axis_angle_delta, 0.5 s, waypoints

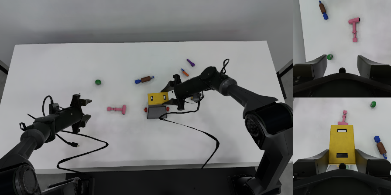R 347 -26 151, -1 68 -73, 100 7 5, 48. L 296 286 170, 55 -32 -78, -79 11 -60, 58. Camera 20 38 954, 38 2 -93, -1 -100 -2

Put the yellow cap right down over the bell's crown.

right position: -0.5 0.5 -1.7; rotation: 0.45 0.79 -0.41 4.1; gripper: 0.4
left position: 0.0 0.0 0.0; rotation: -0.47 -0.13 0.87 0.1; gripper: 5.9
